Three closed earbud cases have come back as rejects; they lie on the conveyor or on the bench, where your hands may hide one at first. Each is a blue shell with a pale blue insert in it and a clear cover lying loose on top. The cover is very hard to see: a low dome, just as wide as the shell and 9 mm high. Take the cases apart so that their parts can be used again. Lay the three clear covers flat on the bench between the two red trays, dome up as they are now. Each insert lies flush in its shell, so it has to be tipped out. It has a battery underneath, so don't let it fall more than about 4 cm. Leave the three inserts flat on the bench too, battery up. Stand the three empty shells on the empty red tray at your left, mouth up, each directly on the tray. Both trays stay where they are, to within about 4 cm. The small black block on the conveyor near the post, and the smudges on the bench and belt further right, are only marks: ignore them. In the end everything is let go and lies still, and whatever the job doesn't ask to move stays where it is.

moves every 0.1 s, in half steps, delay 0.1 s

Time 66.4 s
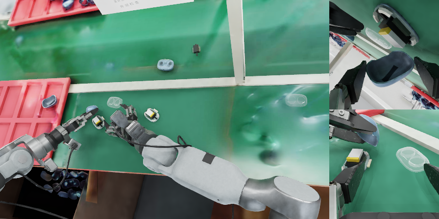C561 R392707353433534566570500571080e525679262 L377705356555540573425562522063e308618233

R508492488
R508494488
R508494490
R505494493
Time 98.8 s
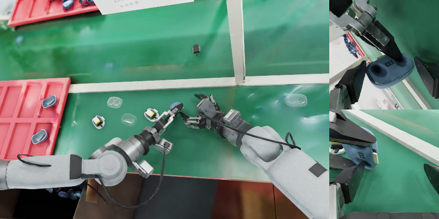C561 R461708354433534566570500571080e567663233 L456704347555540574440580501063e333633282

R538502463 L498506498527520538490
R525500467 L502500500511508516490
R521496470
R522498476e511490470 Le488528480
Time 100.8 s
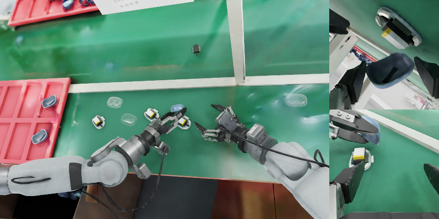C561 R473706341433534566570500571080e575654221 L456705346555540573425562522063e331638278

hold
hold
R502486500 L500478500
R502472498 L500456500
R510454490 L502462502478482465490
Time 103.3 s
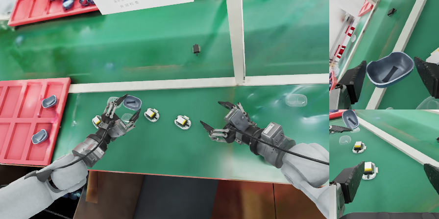C561 R480688334433534566570500571080e582638213 L419692353543532584545573449063e314641240

L423504515496486489490
L423504515496486489490
L426504517496486489490
L423506515496486489490
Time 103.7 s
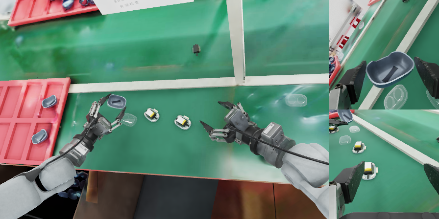C561 R480688334433534566570500571080e582638213 L404692356538531587556567452063e311633237

L424502517496486490490
L423504515496486490490
L423502515498486488490
L425504515496488489490
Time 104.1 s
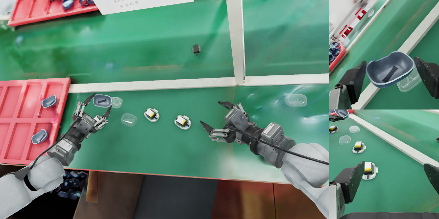C561 R480688334433534566570500571080e582638213 L390692359533530590567560456063e309626235

L423504515496488490490
L422502518496486490490
L425504515496486489490
L425502515498486488490
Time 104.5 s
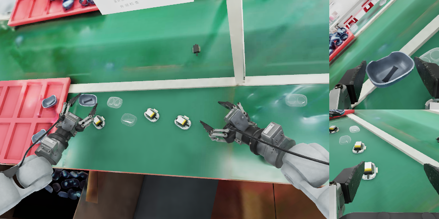C561 R480688334433534566570500571080e582638213 L376692362528529592575552460063e308619234

L423506513496486489490
L425508513496486490490
L425504513496486490490
L423504513496488489490
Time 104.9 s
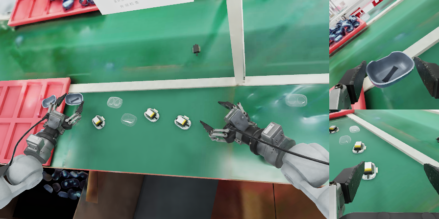C561 R480688334433534566570500571080e582638213 L361692365521529593583544467063e308615233

L423504515496488489490
L423506513496486490490
L423502513496486489490
L425502513496486489490
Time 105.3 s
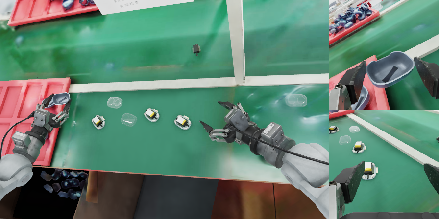C561 R480688334433534566570500571080e582638213 L347693367516530594590535473063e308612233

L423500515496486490490
L423500515496488489490
L423498515498488490490
L422498516498486490490
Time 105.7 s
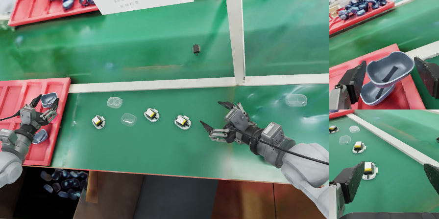C561 R480688334433534566570500571080e582638213 L333693370511532594595526480063e308611232

L423500515498486488490
L423498515498486488490
L423504515496486489490
L423508515496484487490
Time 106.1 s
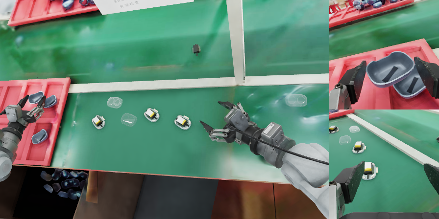C561 R480688334433534566570500571080e582638213 L318693373505533594598517489063e308611232

L427506515498484488490
L457502509499492494490
L469512507499492492490
L469520507498490490490
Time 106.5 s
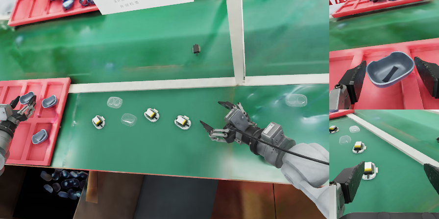C561 R480688334433534566570500571080e582638213 L307695375500535594599510497063e308613233

L469524507498490490490
L473516507499492492490
L479510506499494494490
L487510504499496496490
